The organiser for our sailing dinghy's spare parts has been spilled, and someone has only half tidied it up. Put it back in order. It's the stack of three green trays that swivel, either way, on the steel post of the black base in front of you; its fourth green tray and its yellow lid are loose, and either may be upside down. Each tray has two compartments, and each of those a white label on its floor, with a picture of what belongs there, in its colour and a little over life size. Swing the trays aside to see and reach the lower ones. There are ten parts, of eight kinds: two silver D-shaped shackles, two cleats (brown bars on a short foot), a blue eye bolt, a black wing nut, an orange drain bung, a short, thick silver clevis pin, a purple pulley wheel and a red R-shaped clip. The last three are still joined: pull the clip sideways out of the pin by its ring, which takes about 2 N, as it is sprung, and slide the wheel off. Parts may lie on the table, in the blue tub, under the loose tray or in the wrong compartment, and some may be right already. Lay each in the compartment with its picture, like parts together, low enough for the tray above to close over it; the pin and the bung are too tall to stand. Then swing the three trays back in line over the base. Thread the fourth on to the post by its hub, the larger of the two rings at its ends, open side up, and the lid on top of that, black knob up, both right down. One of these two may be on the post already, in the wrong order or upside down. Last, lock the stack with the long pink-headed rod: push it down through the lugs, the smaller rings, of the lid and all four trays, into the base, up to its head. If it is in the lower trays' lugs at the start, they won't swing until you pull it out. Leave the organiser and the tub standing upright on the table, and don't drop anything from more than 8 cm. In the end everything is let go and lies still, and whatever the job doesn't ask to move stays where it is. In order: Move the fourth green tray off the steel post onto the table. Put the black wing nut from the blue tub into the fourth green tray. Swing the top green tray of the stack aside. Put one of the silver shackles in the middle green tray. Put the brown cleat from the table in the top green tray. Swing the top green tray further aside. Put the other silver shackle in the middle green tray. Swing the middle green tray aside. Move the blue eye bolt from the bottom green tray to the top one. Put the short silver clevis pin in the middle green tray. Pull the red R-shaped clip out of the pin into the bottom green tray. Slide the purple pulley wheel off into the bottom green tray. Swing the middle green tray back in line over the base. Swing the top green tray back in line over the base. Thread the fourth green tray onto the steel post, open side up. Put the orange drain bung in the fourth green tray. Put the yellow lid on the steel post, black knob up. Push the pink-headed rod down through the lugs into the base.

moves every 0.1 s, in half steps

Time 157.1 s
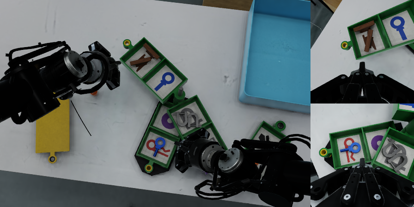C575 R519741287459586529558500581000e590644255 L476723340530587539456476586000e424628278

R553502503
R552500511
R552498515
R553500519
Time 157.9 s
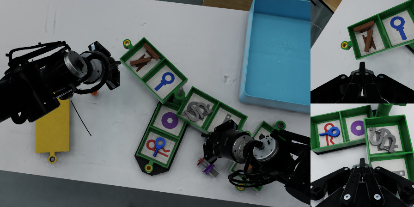C575 R536741292459586529559500581000e598640250 L476723340530587539456476586000e424628278

R517500510
R511500505
R509500505
R509500505
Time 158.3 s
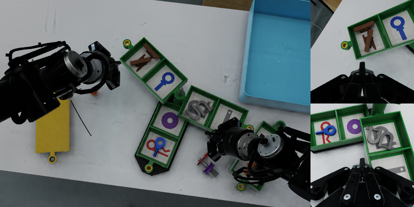C575 R538741294459586529559500581000e598639249 L476723340530587539456476586000e424628278

R511500509
R511500509
R509498505
hold
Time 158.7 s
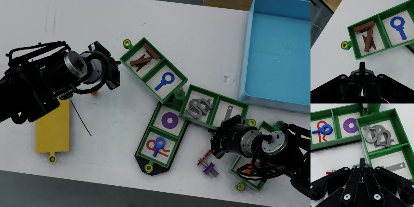C575 R540741295459587530559500581000e599639249 L476723340530587539456476586000e424628278

hold
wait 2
R497498494 L515508476498498500514
R495498493 L530516450494496499513
R495496491 L538520434490496499510
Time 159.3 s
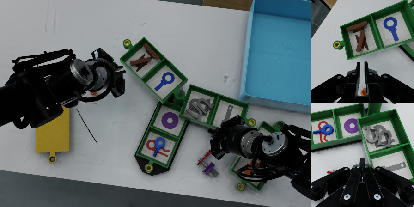C575 R540741295459586530559500581000e599639249 L480725334529588538453478586011e425628278

R497498492 L524514456492498499500
R499490494 L526516456492500499513
R499484494 L531520445492496499513
R497480496 L539524432490496497508
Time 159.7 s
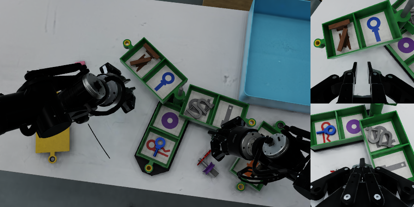C575 R540738294459586529559500581000e600637248 L486728324529589534450484585023e426629278

R498486498 L526516454492498499500
R498476498 L524516456492498499514e523498503
R499466496 L531518445492496499514e527500505
R498458498 L538520436492498499509
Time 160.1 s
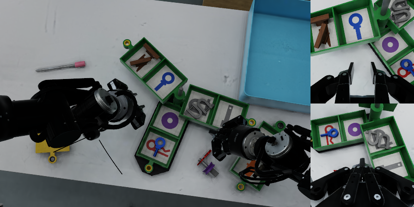C575 R540733293460587530559500581000e601634246 L491731313528591530447489584036e430630279

R498472498 L526514456494498499500
R498488498 L526516454492498499505
R497498496 L533520445492496499500
R497500496 L538522436490496499500
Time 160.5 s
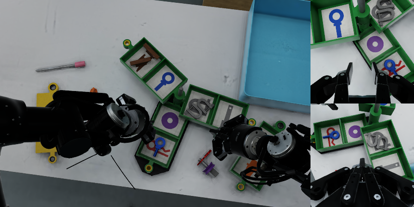C575 R539730293459586530559500581000e601632245 L497734304528592526445494583041e434632279

L526516454492498499500
L521512463494498499500
L520512465
L520512465496498501500
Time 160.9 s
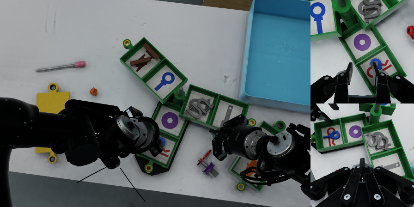C575 R539730293459586530559500581000e601632245 L501737296528593523443497582041e437635280

L516510472496498501500
L515508478496500499500
L512508480
L508506483496498499500
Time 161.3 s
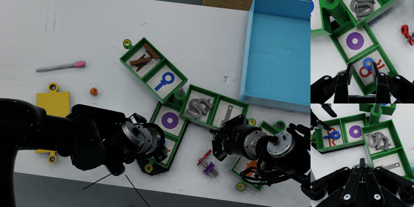C575 R539730293459586530559500581000e601632245 L504738292528594521442499581041e440636280

L508506483
L508506487
L510506485
L506504487
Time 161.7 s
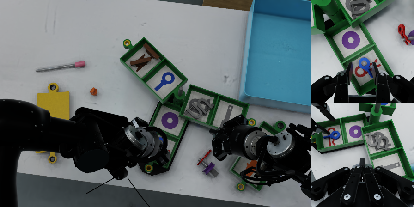C575 R539730293459586530559500581000e601632245 L505739290528594521441500581041e441637280

L503502492
L501502496
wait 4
L502518502498498500500
L503532504
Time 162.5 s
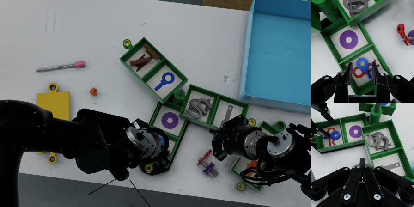C575 R539730293459586530559500581000e601632245 L506741290528594520441500581041e442639280

L502532500
L502526500
L502522500
L500520500
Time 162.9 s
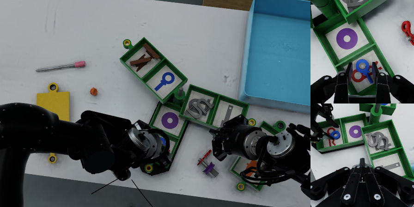C575 R539730293459586530559500581000e601632245 L506746290528594520441501581041e443643280

L500512500
L500510500
L500512502
L500516500
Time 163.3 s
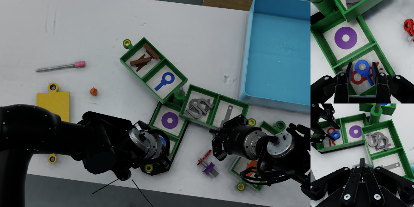C575 R539730293459586530559500581000e601632245 L506748290528594520441501581041e444645279

L502516502
L502510500
L500504500500502500460e494512499
L498502500500502500460e492508499
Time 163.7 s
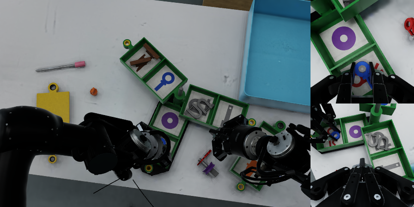C575 R539730293459586530559500581000e601632245 L507750290528594519442501581029e444647279

L496502501500498500471
L496500501500498502471
L496502501500500502471
hold
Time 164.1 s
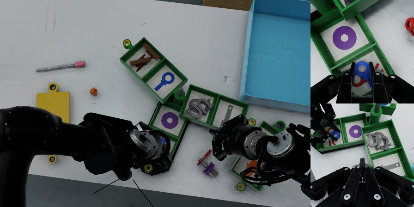C575 R539730293459586530559500581000e601632245 L506750290528594520441500581029e443646279

hold
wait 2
L492460501
L488420502
L479406539505502495490
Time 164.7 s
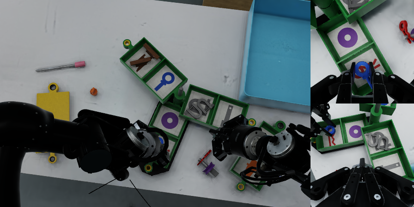C575 R539730293459586530559500581000e601632245 L505741290528594519442501581029e440640280

L465416567507506491490
L461428590509504491490
L466434595511504490490
L484450589509504493490
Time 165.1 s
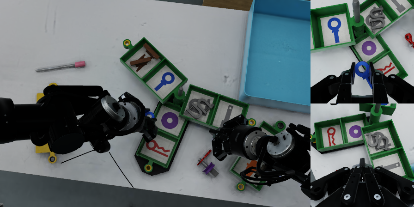C575 R539730293459586530559500581000e601632245 L498727306535591522446500584029e429630279

L498466579509502493490
L511472571509504493490
L506482544503502496490e516484500
L520490542503502496490e531492502
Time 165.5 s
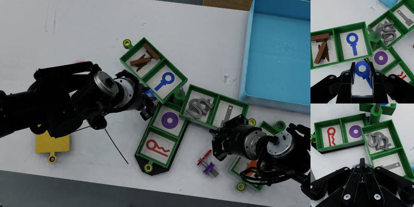C575 R539730293459586530559500581000e601632245 L499723318539589524448499585029e430629279

L537492554507506495490
L545494563509506495490
L529500535504502497490
L523516523502500498490
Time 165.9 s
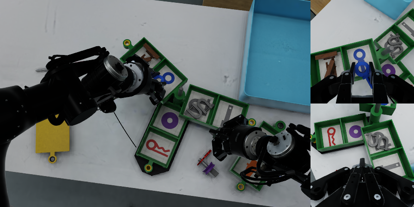C575 R539730293459586530559500581000e601632245 L506722328543586527450497587029e437632279

L527526525501502496490
L527528523504502497490
L520520517
L513520508
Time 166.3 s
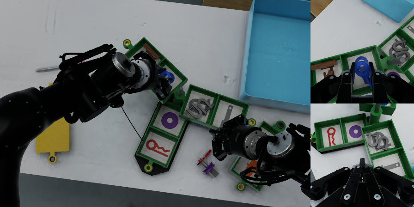C575 R539730293459586530559500581000e601632245 L510727332544585528451496587029e443637280

L509520505
L506520499
L506516499
L504510499
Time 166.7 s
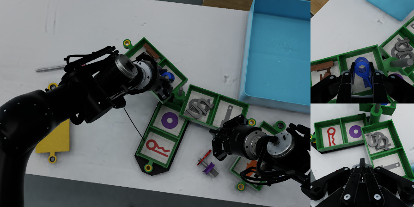C575 R539730293459586530559500581000e601632245 L511730333544585528451496587029e445640279

L504510501
L504512501
L504514501
L504510499
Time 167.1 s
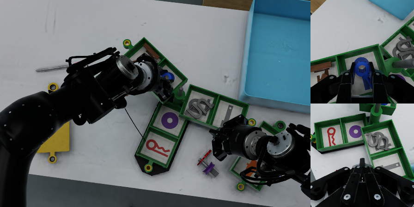C575 R539730293459586530559500581000e601632245 L511733333544585528451496587029e446642279

L504504499500502498514
L502500500500502498509
L500498502500500500507
L502500500
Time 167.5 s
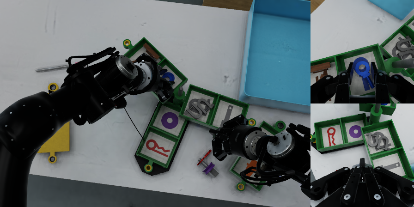C575 R539730293459586530559500581000e601632245 L511733333544585527452497588037e445642279

hold
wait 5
R503510477489502495523 L496470499
R508520455481506492523 L491440495
R507520449479506493517 L488422500
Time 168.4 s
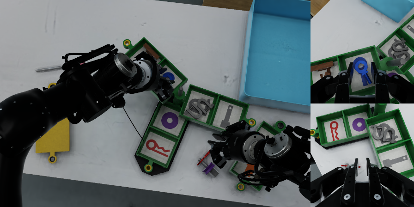C575 R540733287463590522561506579021e601632246 L511726332544586527452497588037e443638280

R506512469487502496500 L490452501
R506514467487504494524 L496484503
R510520452481506490523
R508522451481504492514
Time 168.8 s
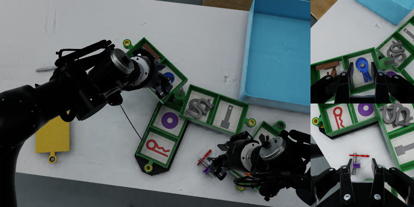C575 R542736278468594512565512575045e600632247 L510722332544585528452497588037e441634280

R505512473491502495500
R505510477491504495500e486488514
R505512473489504495500e480484517
R505510479493502495500
